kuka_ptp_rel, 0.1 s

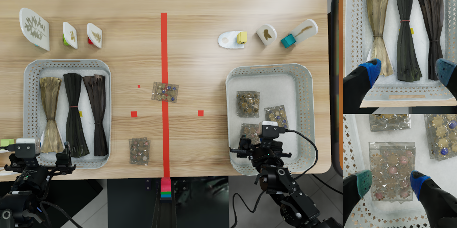R joints -4 64 -40 99 72 -29 -25, 222 -270 67, 40 -5 -91, -11 -99 0, 47. L joints 37 -41 -24 114 -46 -2 50, 226 295 153, 57 -2 -82, -2 -100 1, 70. Camera 302 -13 855, 0 -1 -100, -3 -100 1

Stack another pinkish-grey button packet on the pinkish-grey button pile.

R: PTP_REL {A1 -0.49, A2 -0.69, A3 0.35, A4 -0.81, A5 -0.62, A6 0.50, A7 0.20}
R: GRIP(2.9)
L: GRIP(69.7)
